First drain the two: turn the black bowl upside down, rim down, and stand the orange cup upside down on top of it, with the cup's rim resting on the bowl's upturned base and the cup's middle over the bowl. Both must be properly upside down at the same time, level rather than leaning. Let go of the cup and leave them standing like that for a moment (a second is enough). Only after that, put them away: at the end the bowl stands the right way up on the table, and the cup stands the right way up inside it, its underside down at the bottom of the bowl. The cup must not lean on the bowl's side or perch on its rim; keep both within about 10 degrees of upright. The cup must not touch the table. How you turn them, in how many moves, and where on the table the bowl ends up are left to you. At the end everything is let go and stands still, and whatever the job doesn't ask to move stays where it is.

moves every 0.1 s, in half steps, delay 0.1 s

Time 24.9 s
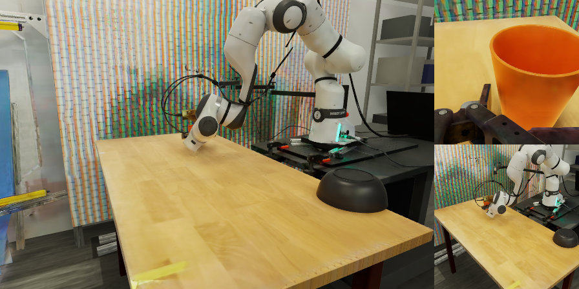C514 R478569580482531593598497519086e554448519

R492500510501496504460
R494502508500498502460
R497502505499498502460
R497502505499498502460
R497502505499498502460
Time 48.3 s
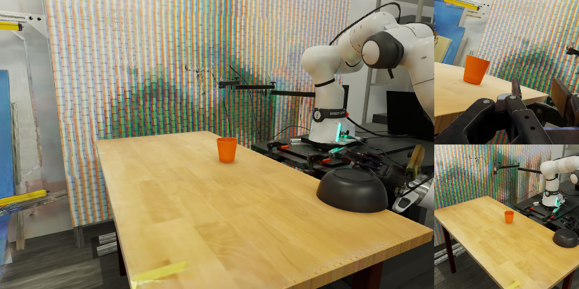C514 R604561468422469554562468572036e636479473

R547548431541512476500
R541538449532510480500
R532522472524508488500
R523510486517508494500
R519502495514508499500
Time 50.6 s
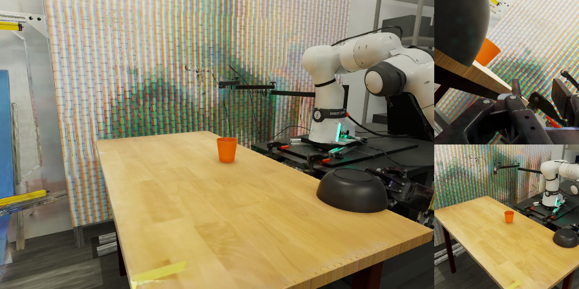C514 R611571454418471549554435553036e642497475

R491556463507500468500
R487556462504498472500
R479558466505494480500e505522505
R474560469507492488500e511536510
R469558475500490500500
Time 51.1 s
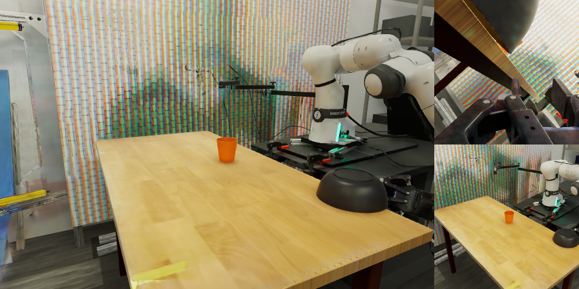C514 R610578448414482547543425550036e642499475

R468556479493488512500
R467550490488486517500
R466544496486484520500
R466526502483478525500
R466508506480474529500
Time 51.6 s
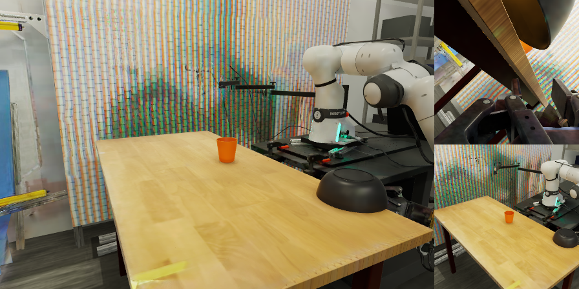C514 R605585447412476542545429554036e644507478

R466484502467470543500
R465464500453464554500
R468442493440460560500e523498509
R469430489432458560500e523484503
R480446493448468541500
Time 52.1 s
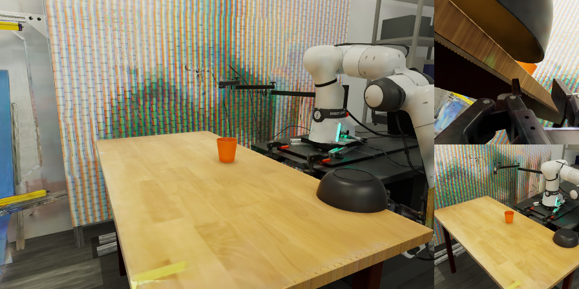C514 R599581446415460533549459577036e645511480

R488466503466482523500
R494482510482492511500
R495488514491496504500
R493488514492498502464
R491488514494500501464
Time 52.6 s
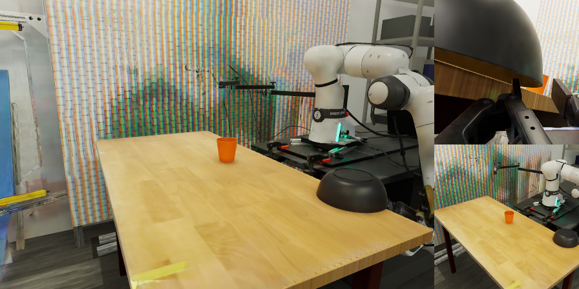C514 R598577444417453531544479587035e647511481

R492490510496500501466
R493494506498500499476
R495498505500500498486
R495500505500500498493
R494502501500500498493
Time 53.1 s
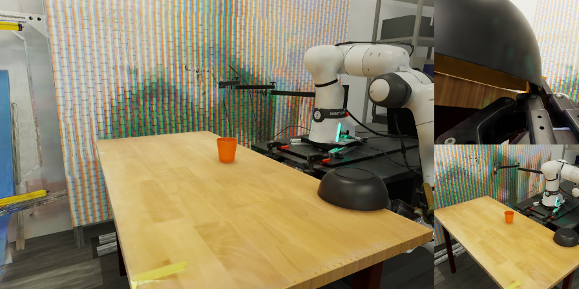C514 R597575445418453532545481587006e647509480

R496502499500500498493
hold
hold
R500494500
R500488500
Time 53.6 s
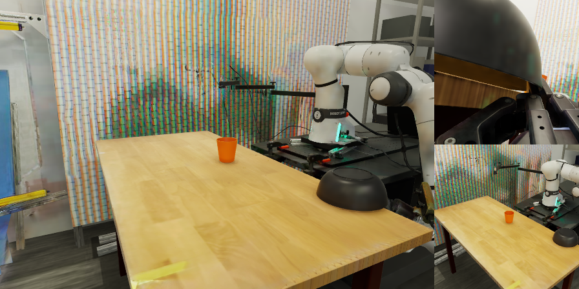C514 R597575446417454532545481587006e647508480

R502476500
R502468500
R502468500
R502470500
R500480502
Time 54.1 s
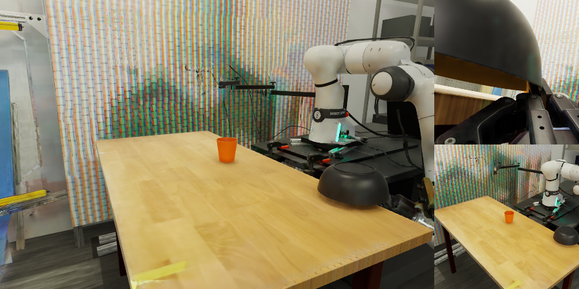C514 R597571445418453532545481587006e648504479

R499490502
hold
hold
hold
hold
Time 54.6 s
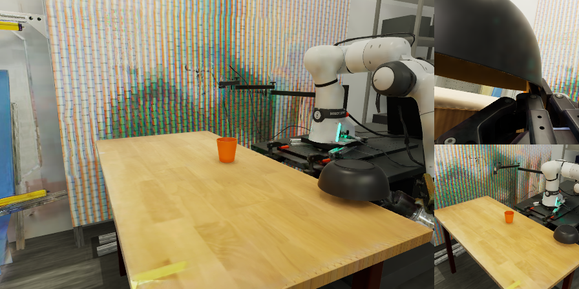C514 R597569445418453532545481587006e648501478

hold
hold
hold
hold
hold
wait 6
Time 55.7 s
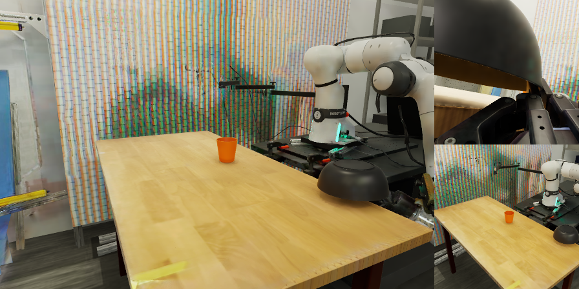C514 R597569446417454532545481587006e648501478

hold
R496494499496498499493
R490488500491496498493
R471478507480494495493
R454468515473492492493
R432460527464488486493
R418454536457486484493
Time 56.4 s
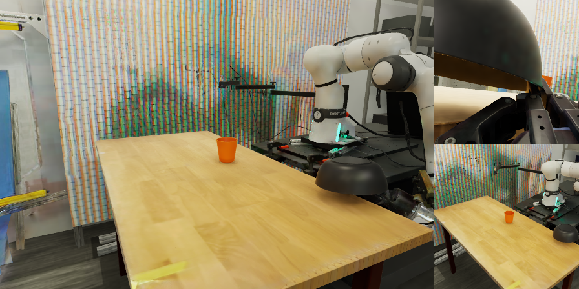C514 R593568445415459534541490591006e646495476

R406452545450484479493
R399450551443482479493
R389450553435480479493
R383448553429480480493
R374448551418482483493
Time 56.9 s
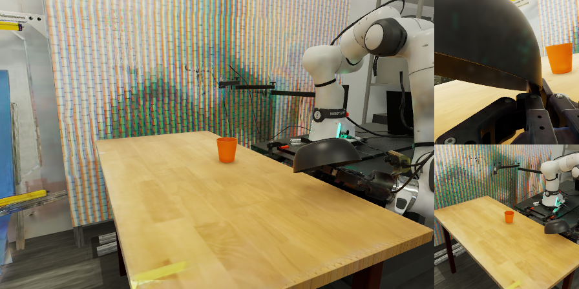C514 R576563449409481536532520592006e637469474

R370450550407486483493
R371452546394494488493
R374454541387502492493
R384458532383512500493
R395462523380520504493
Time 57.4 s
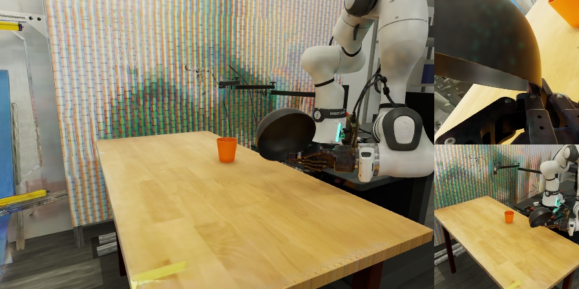C514 R552556454407510535531572562006e623443482

R408468512382530512493
R417474504383536518493
R426478491389544525493
R431484486392550528493
R435488479395558534493
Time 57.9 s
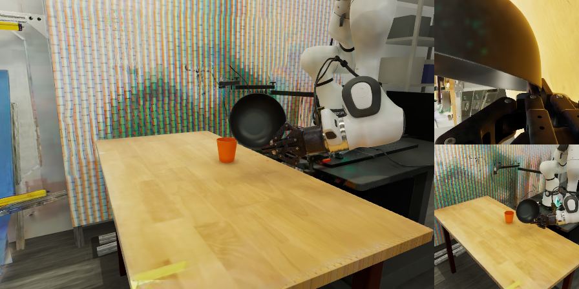C514 R534551456413529540526596485006e614431491

R437492470398564537493
R435498462403568540493
R434508456406570543493
R429526453412572544493
R427542452416574545493
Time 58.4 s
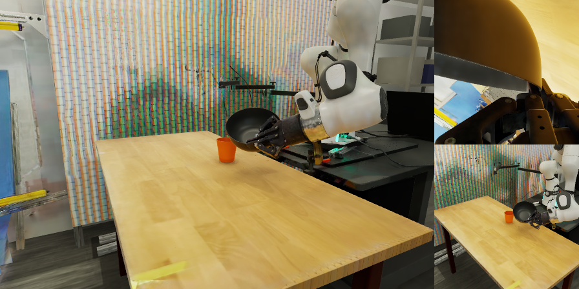C514 R523547453425540552483564425006e608432491

R434562456431564539493
R443574458444554534493
R459576467466536523493
R473570472481522515493
R484554475492510508493
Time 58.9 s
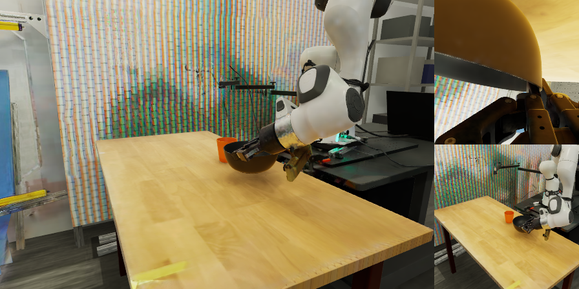C514 R513555449436549560443523421006e603442484

R489538478
R491522481
R492512483
R492508485
R493508487
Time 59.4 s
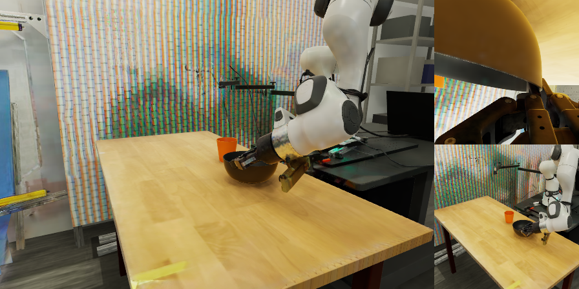C514 R512560447437549561439518423006e601447482

R493510489
R495510489
R498508490503496497493
R500506492
R501504494
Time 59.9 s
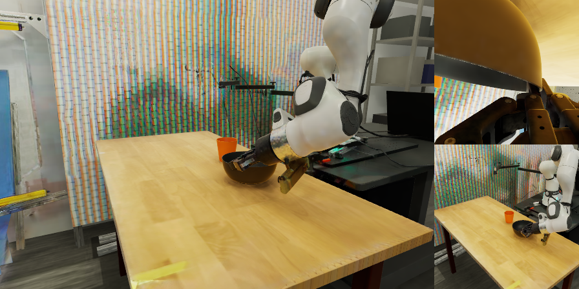C514 R512561446437549561440519423006e602448481

R499504496
hold
hold
hold
R500502502500500500530
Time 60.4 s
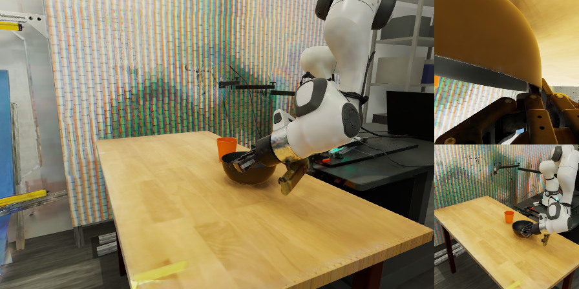C514 R512561446437548561440520422006e602449480

R502502501500500500530
R502502501500500500529
R501496504500502500520
R501494504500502502511
R501492504
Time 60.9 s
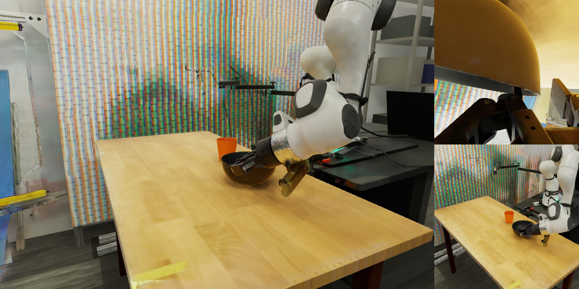C514 R512562445437549560441520422036e602449480

R501492504
R501492504
R501492504
R503494503
R503494503
R503494503
R502496501
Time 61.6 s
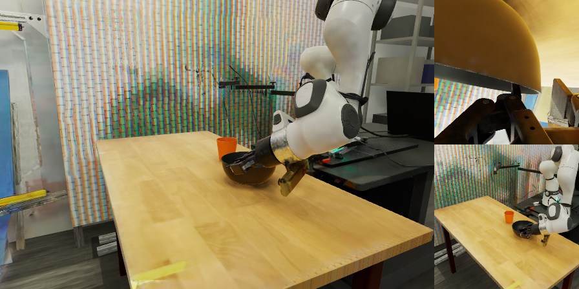C514 R511562446437548561440519422037e602449480

R502488500
R501480496
R500458492
R500442490
R501428504497500497500
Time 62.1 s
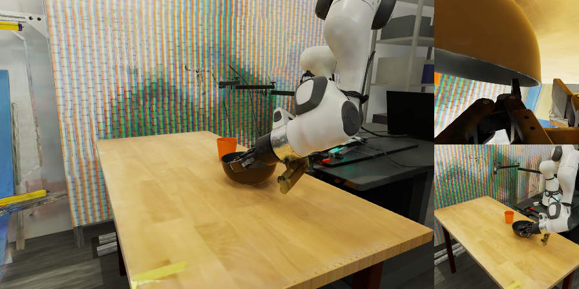C514 R511559445437548561439518423037e602448481

R502422518496502493500
R507436562489506488526
R514452601484510485526
R525480646477518483540
R532502673469522481537
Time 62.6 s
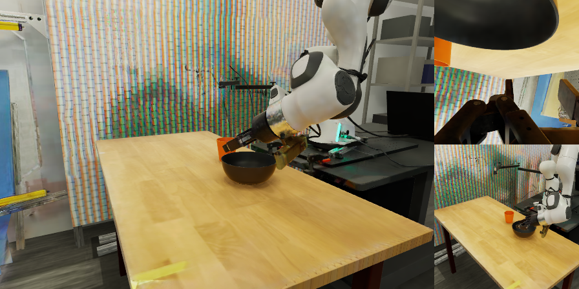C514 R510547451440551562435515425053e602437488

R540516692461526483529
R548520698457528484520
R553520687455526484511
R555516668456524488500
R548514628463516490500
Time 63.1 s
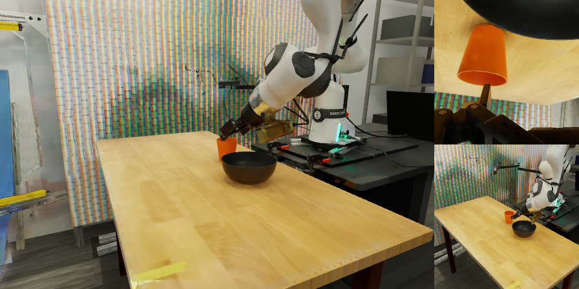C514 R513549484456567560423507437087e600420505

R539512593469508493500
R531510550478502495500
R522506523487498497500
R514504507492496500500
R508504500494494499500
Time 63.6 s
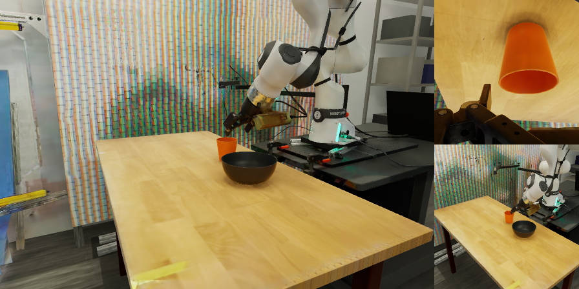C514 R518550499464575555418502443087e600412518

R504506499494494501500
R504506499494494501500
R504504501496496501500
hold
hold
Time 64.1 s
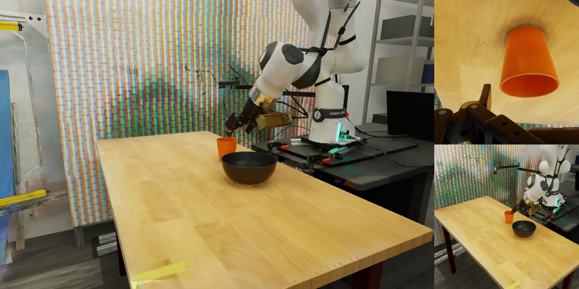C514 R518551499462576553419500441087e600412519

hold
R496498501
R496500501
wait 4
R493508506
R488516509
R478534522
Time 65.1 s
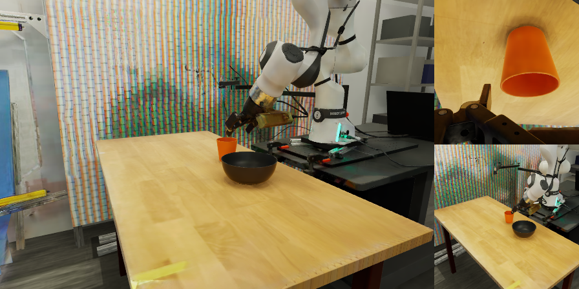C514 R518550499462577552419500441087e600411520

R469552534
R463568544
R458578547
R463574542
R465568535
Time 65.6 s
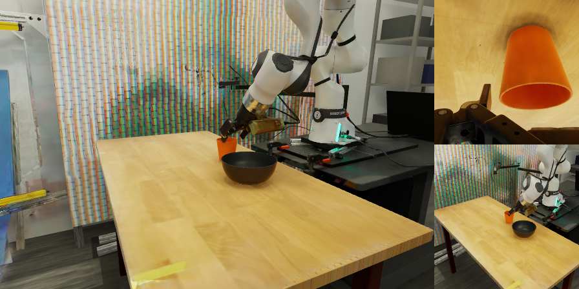C514 R513560507463578551419500441087e595415515

R470550522
R472536513
R476522502
R479512497
R482508494
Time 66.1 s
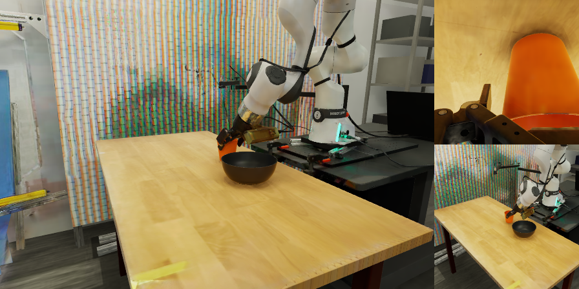C514 R511566511463577551419501441087e592419511

R483506496
R483508496501500504460
R483508498500500502460
R485508497502500501460
R489506498502500501460
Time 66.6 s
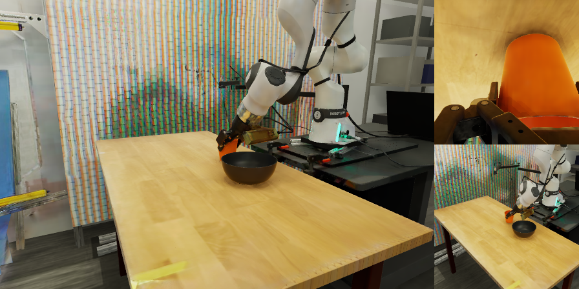C514 R510566510462577551419500441074e592419510

R494508499502500501460
R496506501502500500460
R496506501
R496506501
R498498500
R498490500
R500476500
R500462500
R502454501
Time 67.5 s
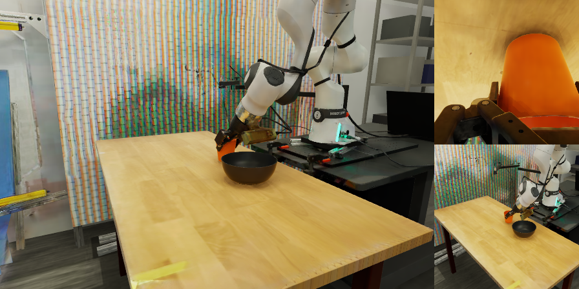C514 R509566510462577551419499441074e592420510

R505448503
R509454502
R513462503
R515468504
R518474506
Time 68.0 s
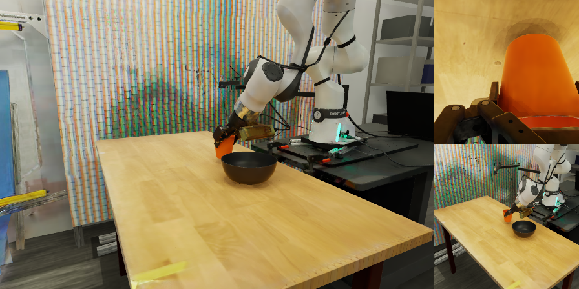C514 R507563509461577551419498441074e592418512

R518476506
R518476506
R517478504
R517484502
R513492503
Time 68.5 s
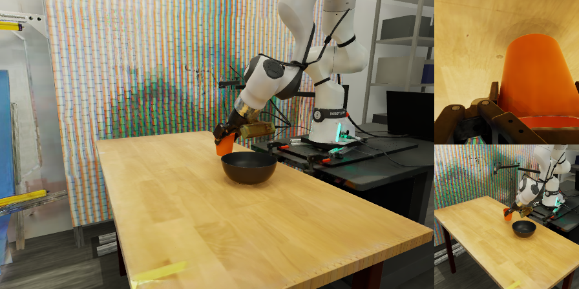C514 R508560510461576552420500440074e593417513

R509498502
R504504501
R500506500
R498504499
R496504499
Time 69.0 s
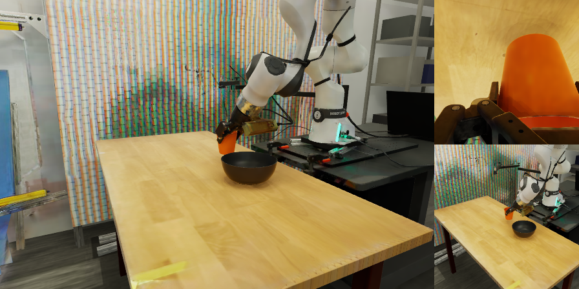C514 R510559510463577552419501441074e594415515

R496504499
R496504499
R496504499
R496504499
R496504499
R496504499
R495502497
R495502497
R495500497
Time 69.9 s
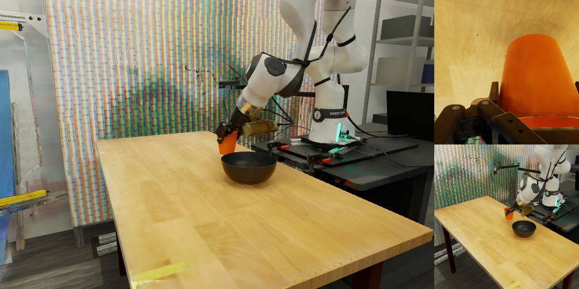C514 R510559511463577552419501441074e594416515

R495500497
hold
hold
hold
hold
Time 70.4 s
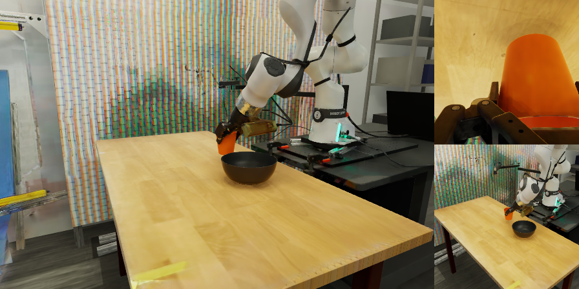C514 R509559510462577552419501441074e594416515

hold
R503488495
R504474491
R511450469500500502490
R519426450
R535412415
R547404390500500500490
R556418367
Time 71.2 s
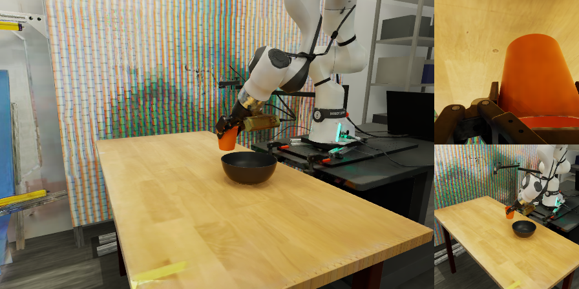C514 R511550499461576552419499441073e598414516

R560434356
R558466356500500498490
R553492360
R539522381503500497490
R529544398
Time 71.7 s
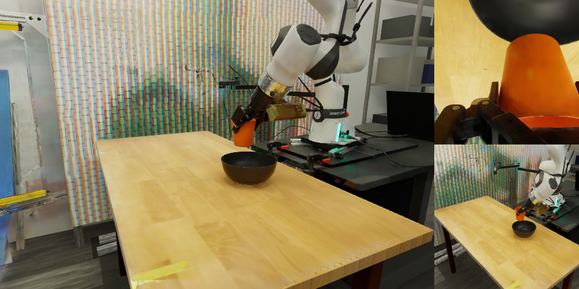C514 R523543473462578549419498441073e603414513

R515552433506500499490
R504550456506500499490e484544444
R497532478
R493514489
R493502498
